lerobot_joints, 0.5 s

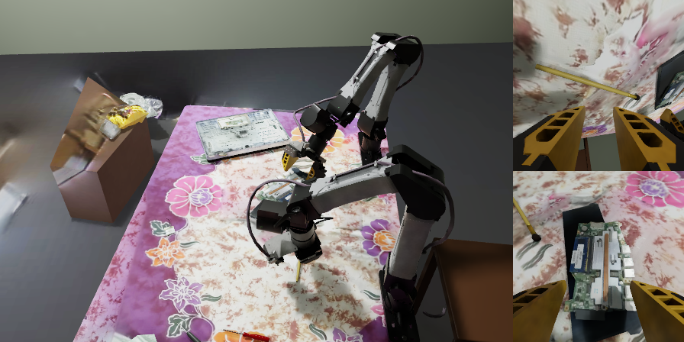R joints 35 76 26 3 -7 -8, 253 -105 47, 48 50 -72, 72 -70 0, 83. L joints -12 90 55 -56 24 -37, 230 193 56, -11 -38 -92, 45 -84 30, 35. Camera 296 946 954, 6 -76 -65, -100 -9 1
{"right_j1.pos": 35.0, "right_j2.pos": 76.1, "right_j3.pos": 26.2, "right_j4.pos": 3.2, "right_j5.pos": -7.2, "right_j6.pos": -8.1, "right_grip.pos": 88, "left_j1.pos": -12.0, "left_j2.pos": 90.3, "left_j3.pos": 54.6, "left_j4.pos": -56.1, "left_j5.pos": 24.0, "left_j6.pos": -37.2, "left_grip.pos": 37}

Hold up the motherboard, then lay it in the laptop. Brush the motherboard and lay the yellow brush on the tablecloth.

{"right_j1.pos": 35.0, "right_j2.pos": 76.1, "right_j3.pos": 26.2, "right_j4.pos": 3.2, "right_j5.pos": -7.3, "right_j6.pos": -8.1, "right_grip.pos": 88, "left_j1.pos": -1.0, "left_j2.pos": 91.4, "left_j3.pos": 55.8, "left_j4.pos": -61.1, "left_j5.pos": 36.0, "left_j6.pos": 47.0, "left_grip.pos": 38}
